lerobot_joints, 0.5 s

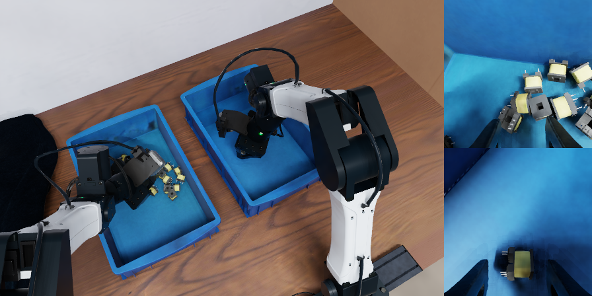R joints -8 117 75 -38 -16 -52, 406 -265 32, 22 25 -94, 72 -70 -2, 38. L joints -23 123 69 10 28 43, 438 -31 53, 39 -68 -62, -92 -29 -27, 32. Camera -16 12 834, 47 -24 -85, -46 -89 0
{"right_j1.pos": -7.6, "right_j2.pos": 116.9, "right_j3.pos": 74.8, "right_j4.pos": -37.8, "right_j5.pos": -15.9, "right_j6.pos": -52.3, "right_grip.pos": 41, "left_j1.pos": -23.4, "left_j2.pos": 123.0, "left_j3.pos": 68.9, "left_j4.pos": 10.1, "left_j5.pos": 28.0, "left_j6.pos": 43.1, "left_grip.pos": 35}

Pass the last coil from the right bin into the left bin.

{"right_j1.pos": -7.6, "right_j2.pos": 116.9, "right_j3.pos": 75.1, "right_j4.pos": -37.8, "right_j5.pos": -15.9, "right_j6.pos": -52.2, "right_grip.pos": 38, "left_j1.pos": -23.4, "left_j2.pos": 123.0, "left_j3.pos": 68.9, "left_j4.pos": 10.0, "left_j5.pos": 28.0, "left_j6.pos": 43.1, "left_grip.pos": 36}
